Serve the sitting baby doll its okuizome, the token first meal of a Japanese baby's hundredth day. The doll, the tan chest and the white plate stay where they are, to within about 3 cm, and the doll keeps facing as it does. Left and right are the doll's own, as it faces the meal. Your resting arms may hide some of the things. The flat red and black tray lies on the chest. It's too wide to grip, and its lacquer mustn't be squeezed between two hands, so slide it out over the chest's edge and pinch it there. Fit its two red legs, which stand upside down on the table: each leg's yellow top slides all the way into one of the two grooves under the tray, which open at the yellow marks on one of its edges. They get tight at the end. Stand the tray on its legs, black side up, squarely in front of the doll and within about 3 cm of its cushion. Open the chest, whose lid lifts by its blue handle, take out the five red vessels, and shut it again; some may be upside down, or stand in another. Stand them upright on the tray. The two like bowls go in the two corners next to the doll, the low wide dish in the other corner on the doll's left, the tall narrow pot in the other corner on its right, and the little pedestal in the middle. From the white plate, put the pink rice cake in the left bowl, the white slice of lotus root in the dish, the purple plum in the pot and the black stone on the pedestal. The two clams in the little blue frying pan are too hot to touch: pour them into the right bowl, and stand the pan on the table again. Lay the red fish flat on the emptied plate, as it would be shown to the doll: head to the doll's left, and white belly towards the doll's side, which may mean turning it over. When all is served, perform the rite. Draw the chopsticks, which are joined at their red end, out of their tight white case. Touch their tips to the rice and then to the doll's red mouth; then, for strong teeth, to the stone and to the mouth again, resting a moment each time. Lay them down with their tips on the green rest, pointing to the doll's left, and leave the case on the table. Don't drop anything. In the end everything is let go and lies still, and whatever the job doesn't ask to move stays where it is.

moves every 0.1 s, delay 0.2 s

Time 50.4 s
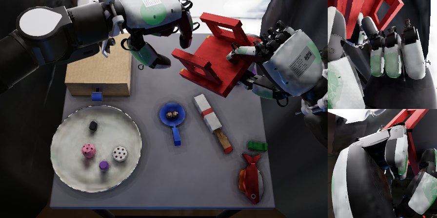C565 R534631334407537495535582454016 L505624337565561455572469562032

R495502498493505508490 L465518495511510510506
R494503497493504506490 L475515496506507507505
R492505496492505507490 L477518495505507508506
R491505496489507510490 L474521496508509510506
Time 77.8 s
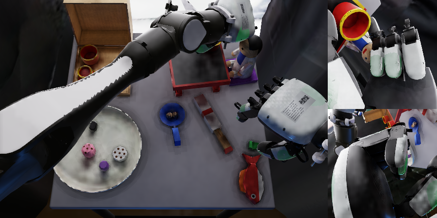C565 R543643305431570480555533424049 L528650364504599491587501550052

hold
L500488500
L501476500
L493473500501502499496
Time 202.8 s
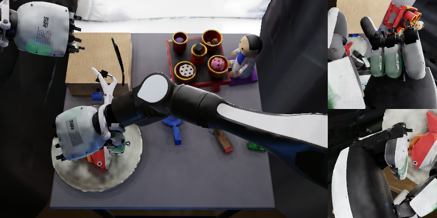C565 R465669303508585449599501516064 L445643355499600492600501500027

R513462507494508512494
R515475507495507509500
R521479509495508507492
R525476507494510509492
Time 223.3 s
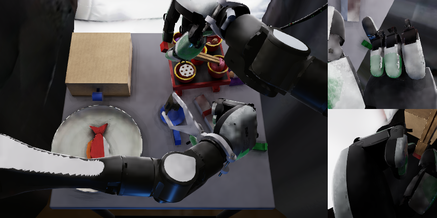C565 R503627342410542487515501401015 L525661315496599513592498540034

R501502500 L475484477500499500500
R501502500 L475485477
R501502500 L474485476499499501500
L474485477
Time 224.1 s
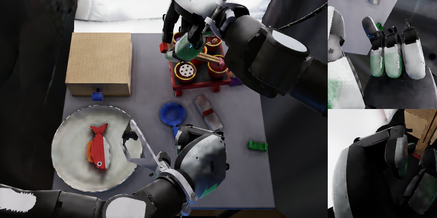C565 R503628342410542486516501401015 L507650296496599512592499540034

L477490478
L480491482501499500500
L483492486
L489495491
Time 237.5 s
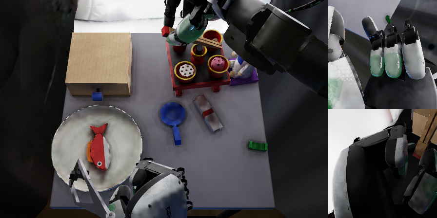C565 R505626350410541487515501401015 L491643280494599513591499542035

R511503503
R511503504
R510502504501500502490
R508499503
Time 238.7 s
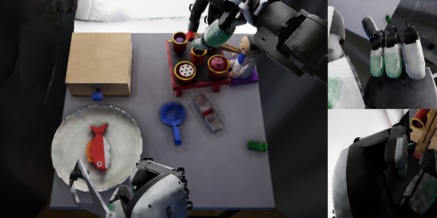C565 R516631351409538485516499401015 L491643280494599513591499542035

R501496502
R501496502
R500496502
R501497502
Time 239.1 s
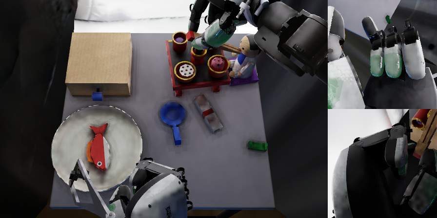C565 R516631351409538485516499401015 L491643280494599513591499542035

R501498501
hold
hold
hold
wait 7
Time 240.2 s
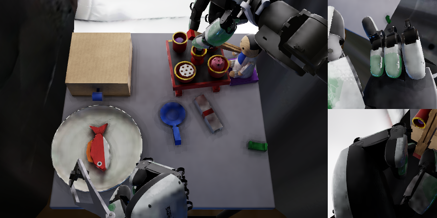C565 R516630351409538486516500401015 L491643280494599513591499542035

hold
R491497498499502499490
R483493497499503498490
R485490495497507494490
R489488492493511493490
R497492489491514494490
R502497488490515496490
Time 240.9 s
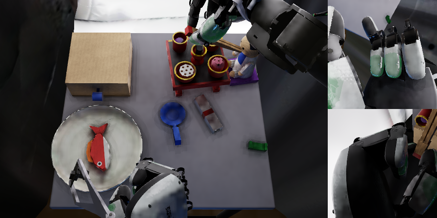C565 R515627351410544493506497400015 L491643280494599513591499542035

R508504486490516496490
R512508487490517497490
R515512485490516497490
R517513485490516497490
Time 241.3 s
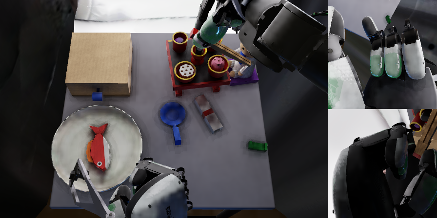C565 R518627348413549507483484403015 L491643280494599513591499542035

R518515485490517498490
R519516485490517498490
R520518485490517497490
R520519485490517497490
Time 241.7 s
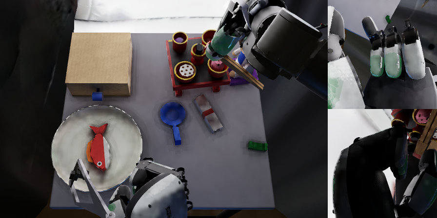C565 R526631343418554521460474412015 L491643280494599513591499542035

R519521486490517498490
R519521487490517498490
R519523489490517497490
R519525491491518497490
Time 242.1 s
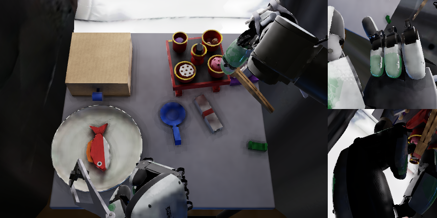C565 R535638339427559534439465429015 L491643280494599513591499542035

R516528494491518497490
R515530496490517497490
R514531498491517497490
R512530499492517497490
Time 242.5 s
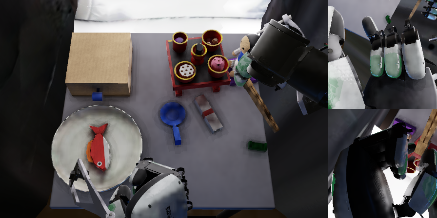C565 R543647336439566544422461451015 L491643280494599513591499542035

R506522498494511498490
R502519498495508499490
R501519498496509499490
R501519498496509499490
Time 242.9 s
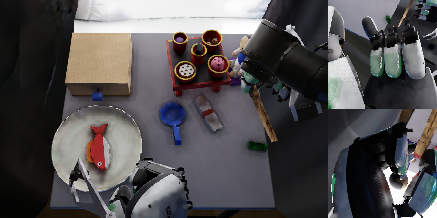C565 R549656336451572549413460470015 L491643280494599513591499542035

R501516498496507499490
R499511498497505500490
R497510498498504500490
R497510498498504500490
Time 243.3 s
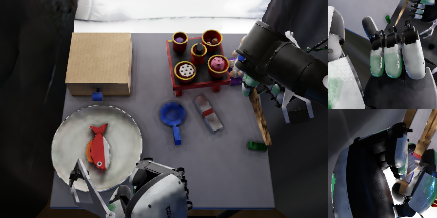C565 R551661336457575551410461481015 L491643280494599513591499542035

R497511497497504500490
R497511497497505500490
R497511498498505500490
R497509498498503500490
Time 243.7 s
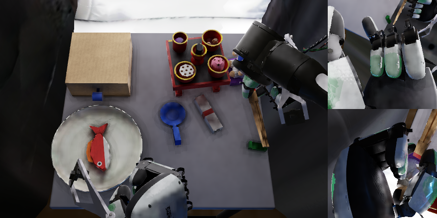C565 R552664336461576551409461488015 L491643280494599513591499542035

R496506497
R496503497
R496503497
R496503498
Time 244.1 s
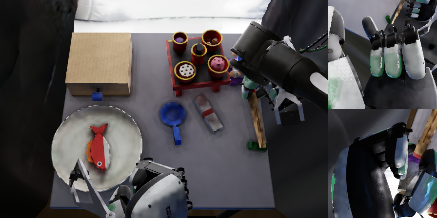C565 R552666337463577552408462491015 L491643280494599513591499542035

R496503498
R496502498
R498501499
hold
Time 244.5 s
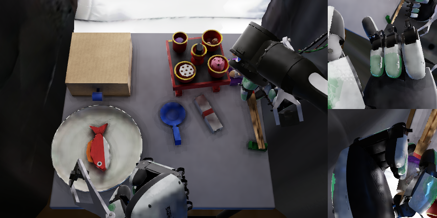C565 R551666336463577551408461492015 L491643280494599513591499542035

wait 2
R500503500500500498490
R500506500500500497490
R499506500500500497490
R500506500500500497490
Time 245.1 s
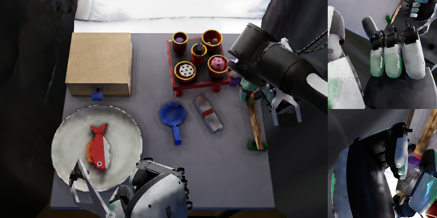C565 R551667336464578551408462492015 L491643280494599513591499542035

R501507501500500496490
R501505501500500497490
R500503500500500498521
R500501500501500499521
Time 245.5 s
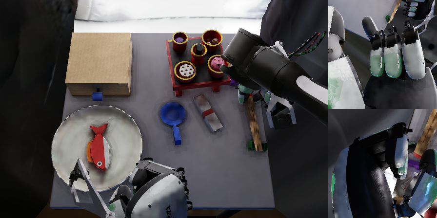C565 R551670336467579551406466492015 L491643280494599513591499542035

R501500501501500499515
R501500501500500499510
R501500500500500500507
R501500500500500500506
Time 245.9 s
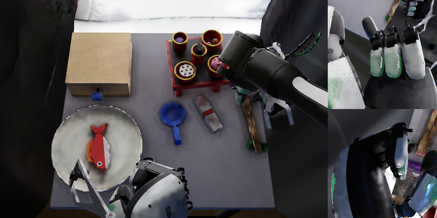C565 R550670336468580551406467492023 L491643280494599513591499542035

R501500500500500500506
R501500500500500500506
R501490499499500505505
R501480497499500510505
R509472494498502514505
R515470492498502517505
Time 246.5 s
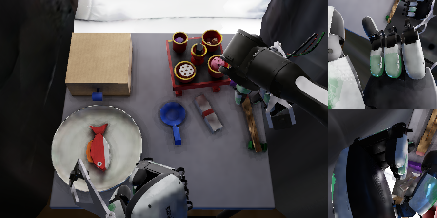C565 R550669335465579550407464492025 L491643280494599513591499542035

R522471490498503518505
R526473489499503519505
R523478490499503516505
R520481492500503513505
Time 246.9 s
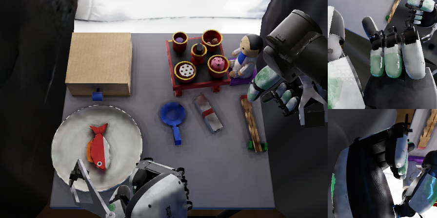C565 R555658331448571547418443494025 L491643280494599513591499542035

R511489496500502507505
R503495499501501503500
R498498500
R496498500
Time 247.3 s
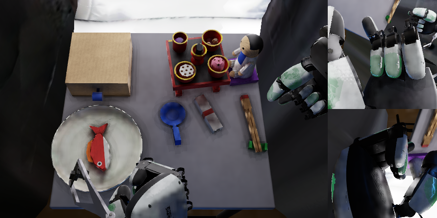C565 R562653328440564549426433497026 L491643280494599513591499542035

R497498501
R498498501
hold
hold
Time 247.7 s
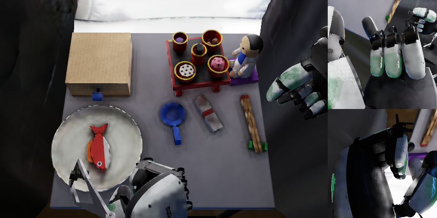C565 R561653328439563549427432496026 L491643280494599513591499542035

hold
hold
hold
hold
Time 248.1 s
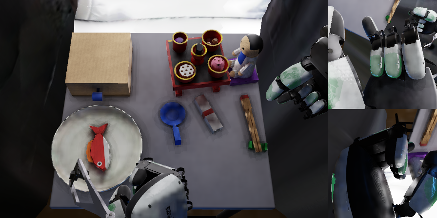C565 R561653328439563549427432496026 L491643280494599513591499542035

hold
hold
hold
hold
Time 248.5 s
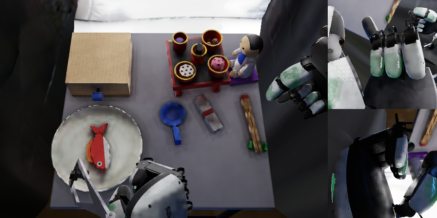C565 R561653328439563549427432496026 L491643280494599513591499542035

hold
hold
hold
hold
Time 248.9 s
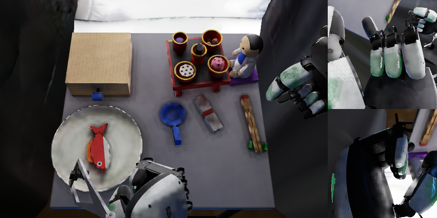C565 R561653328439563549427432496026 L491643280494599513591499542035

done
